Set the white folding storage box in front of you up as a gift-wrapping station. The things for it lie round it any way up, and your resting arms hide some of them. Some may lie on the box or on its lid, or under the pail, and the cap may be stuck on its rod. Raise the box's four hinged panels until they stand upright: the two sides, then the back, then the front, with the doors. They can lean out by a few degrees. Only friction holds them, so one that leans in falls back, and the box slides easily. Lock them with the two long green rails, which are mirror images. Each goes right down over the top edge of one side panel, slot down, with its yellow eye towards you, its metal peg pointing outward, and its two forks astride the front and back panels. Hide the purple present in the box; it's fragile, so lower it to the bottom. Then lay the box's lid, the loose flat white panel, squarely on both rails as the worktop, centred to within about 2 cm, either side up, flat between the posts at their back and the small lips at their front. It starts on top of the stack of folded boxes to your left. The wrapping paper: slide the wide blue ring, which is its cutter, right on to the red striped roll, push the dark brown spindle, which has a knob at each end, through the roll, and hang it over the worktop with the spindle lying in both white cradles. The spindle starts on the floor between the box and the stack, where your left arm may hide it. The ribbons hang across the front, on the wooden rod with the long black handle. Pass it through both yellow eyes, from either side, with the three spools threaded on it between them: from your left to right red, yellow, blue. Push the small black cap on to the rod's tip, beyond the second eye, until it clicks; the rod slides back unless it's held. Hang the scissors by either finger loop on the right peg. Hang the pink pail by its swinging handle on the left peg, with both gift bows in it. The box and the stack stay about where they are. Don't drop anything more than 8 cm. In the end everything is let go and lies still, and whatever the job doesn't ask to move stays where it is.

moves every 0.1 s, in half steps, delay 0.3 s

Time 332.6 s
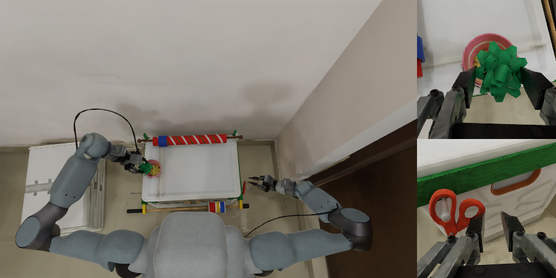C568 R563829318418550528533500594023e632717248 L428785324549587493487500401053e356725247

L515498505501504502490
L515500505
L514500503
L507500502
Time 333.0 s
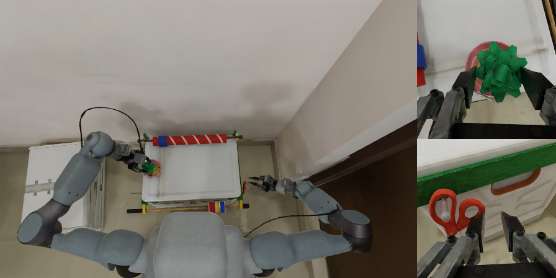C568 R563829318418550529533500594023e632718246 L432785324548588493485500401053e357725250

L504498500e500488504
Le500488504
hold
hold
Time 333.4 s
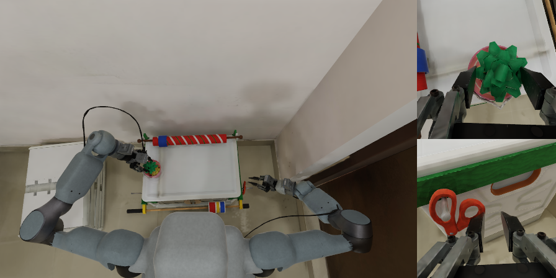C568 R563829318418550529533500594023e632718246 L434785325548588492484500401053e358726252

hold
R507496497 L500518506
R515492494 L501538508
R525486493 L500548504
R526482495 L500544500
